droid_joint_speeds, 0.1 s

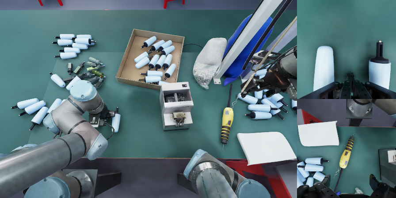R joints 56 -113 118 -93 -90 -34, 339 -390 261, 0 1 -100, 0 100 1, 88. L joints 51 -94 146 -142 -90 -38, 324 230 13, 0 0 -100, 0 100 0, 2. Camera 86 0 757, 43 1 -90, 1 -100 -1

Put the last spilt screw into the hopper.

[0.00, 0.00, 0.00, 0.00, 0.00, 0.00, 0.01, -0.02, -0.16, -0.08, 0.24, 0.00, -0.02, 1.00]
